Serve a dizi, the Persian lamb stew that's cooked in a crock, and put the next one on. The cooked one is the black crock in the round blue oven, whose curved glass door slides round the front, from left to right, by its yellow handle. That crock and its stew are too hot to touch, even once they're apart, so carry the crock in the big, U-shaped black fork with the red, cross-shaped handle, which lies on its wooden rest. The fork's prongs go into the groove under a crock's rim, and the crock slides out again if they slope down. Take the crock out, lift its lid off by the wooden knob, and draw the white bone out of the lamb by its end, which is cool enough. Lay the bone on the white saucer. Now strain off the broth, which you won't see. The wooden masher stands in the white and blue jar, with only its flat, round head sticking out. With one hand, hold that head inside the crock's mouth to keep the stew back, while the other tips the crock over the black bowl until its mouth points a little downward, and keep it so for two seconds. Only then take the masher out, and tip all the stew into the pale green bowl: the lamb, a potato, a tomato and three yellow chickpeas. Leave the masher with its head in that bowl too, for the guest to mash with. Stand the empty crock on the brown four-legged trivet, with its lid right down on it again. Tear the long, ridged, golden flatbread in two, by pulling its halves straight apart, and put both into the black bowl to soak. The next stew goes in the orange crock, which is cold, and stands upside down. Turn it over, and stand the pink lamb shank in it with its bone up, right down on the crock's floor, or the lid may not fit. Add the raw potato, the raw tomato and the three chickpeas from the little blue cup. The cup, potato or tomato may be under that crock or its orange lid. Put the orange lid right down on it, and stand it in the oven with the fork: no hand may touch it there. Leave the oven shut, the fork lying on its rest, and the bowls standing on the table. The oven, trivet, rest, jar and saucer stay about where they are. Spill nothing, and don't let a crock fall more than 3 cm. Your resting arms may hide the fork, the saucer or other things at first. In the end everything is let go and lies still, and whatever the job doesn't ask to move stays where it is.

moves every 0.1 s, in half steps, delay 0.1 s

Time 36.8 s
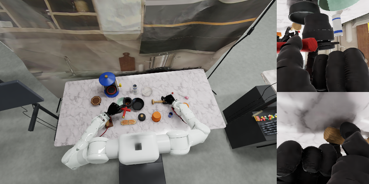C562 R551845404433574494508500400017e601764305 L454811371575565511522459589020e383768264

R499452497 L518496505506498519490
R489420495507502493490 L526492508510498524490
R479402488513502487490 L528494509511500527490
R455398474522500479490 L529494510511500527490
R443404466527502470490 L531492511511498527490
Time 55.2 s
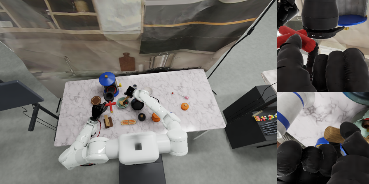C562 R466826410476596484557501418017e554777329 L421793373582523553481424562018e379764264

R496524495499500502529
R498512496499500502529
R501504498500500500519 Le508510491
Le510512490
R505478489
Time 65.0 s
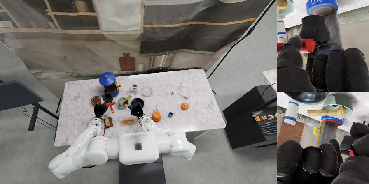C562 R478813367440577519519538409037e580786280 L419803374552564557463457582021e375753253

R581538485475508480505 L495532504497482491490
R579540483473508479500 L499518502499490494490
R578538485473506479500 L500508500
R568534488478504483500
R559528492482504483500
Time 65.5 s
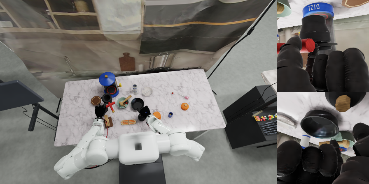C562 R497823363455589502519512403041e590780278 L418807375550562560455460580021e379759252

R533516494490504490500
R510502500
hold
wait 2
R497516501
R491530499
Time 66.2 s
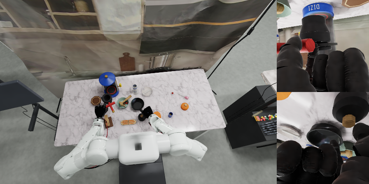C562 R501825363459591499517507402041e592778278 L418807375550563560455460580021e379759252

R488540497
R487538498
R488538499
R488538499
R493524500
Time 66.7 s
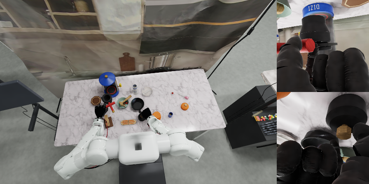C562 R498835362459591499517507402041e588781278 L418807375550563560455460580021e379759252

R497508501
hold
hold
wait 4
R500500500500500500460
R497500501500500500460
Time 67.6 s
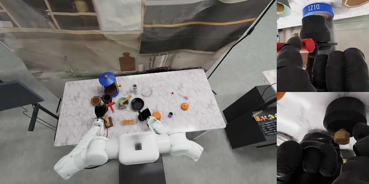C562 R498836362459591499517507402020e587782278 L418807375550563560455460580021e379759252

R497500501500500500484
R498500499500500500484
R498500499500500500484
hold
R498476499
R497450501
R477418513503494499490
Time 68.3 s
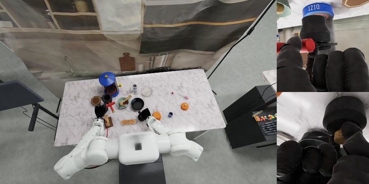C562 R497832362459591498518506402019e586782280 L418807375550563560455460580021e379759252

R458402522503488499490
R433396532503482502490
R417404533503480502490
R409410537503478502490
R406414538503476502490
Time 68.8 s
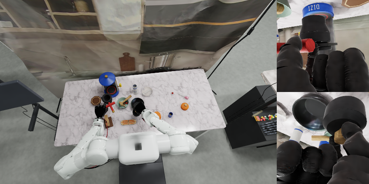C562 R480809368460591493532507406019e578785294 L418807375550563560455460580021e379759252

R405422544504476501490
R402430545504476501490
R399436545504476501490
R400438544503476499490
R399440545503476499490
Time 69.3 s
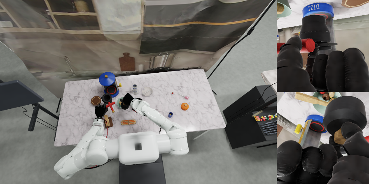C562 R455792378461591486552509415019e557784316 L418807375550563560455460580021e379759252

R398442547503476499490
R395454547503474499490
R393462548503474499490
R394480549501474498490
R397490548501474498490
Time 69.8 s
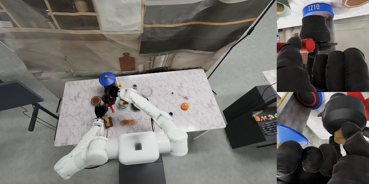C562 R430781388464591480569512429019e538774332 L418807375550563560455460580021e379759252

R432518536502484497490
R465540522499494497490
R490536510
R498512503
hold
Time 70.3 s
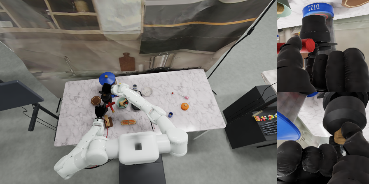C562 R417785394467592477576511436019e526764338 L418807375550563560455460580021e379759252

hold
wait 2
R503510502497498501490
R505520506494498501490
R507522507
R505518506496502502490
